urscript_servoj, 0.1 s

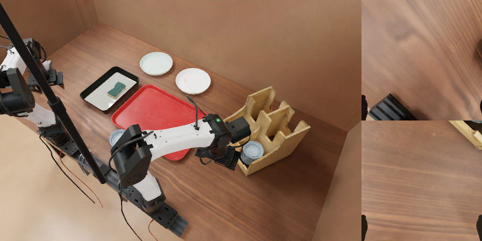R joints -30 81 65 -64 -4 -40, 240 -379 157, 18 -3 -98, 15 -99 6, 95. L joints 49 68 53 -67 -1 0, 133 411 145, 9 11 -99, 76 -64 0, 95. Camera -165 -501 965, 48 33 -81, 57 -82 0
servoj([-0.5314, 1.4119, 1.1278, -1.1142, -0.0652, -0.6901]) # right
rq_move(1) # right
servoj([0.8636, 1.1801, 0.9292, -1.1728, -0.0136, 0.0079]) # left
rq_move(1) # left

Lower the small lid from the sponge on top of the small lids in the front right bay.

servoj([-0.4873, 1.2769, 1.0545, -1.1980, -0.0102, -0.1763]) # right
rq_move(0) # right
rq_move(0) # left
